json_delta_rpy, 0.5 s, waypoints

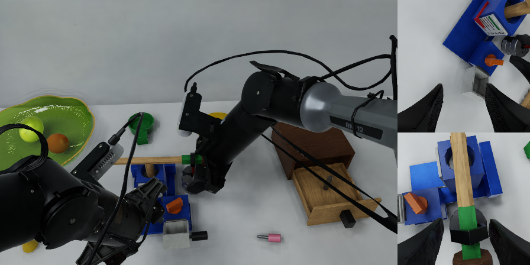R 372 34 57, 8 50 -86, 99 -14 1, 55. L 246 112 92, 34 -22 -91, 61 -69 39, 49. Camera 8 25 540, 69 0 -72, -3 -100 -3

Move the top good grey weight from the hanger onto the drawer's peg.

{"right": {"position": {"x": 1.6, "y": 0.7, "z": -1.0}, "rotation": {"roll": -0.2, "pitch": -0.2, "yaw": 0.0}, "grip": 0.57}, "left": {"rotation": {"roll": -0.1, "pitch": 0.1, "yaw": 0.1}, "grip": 0.50}}
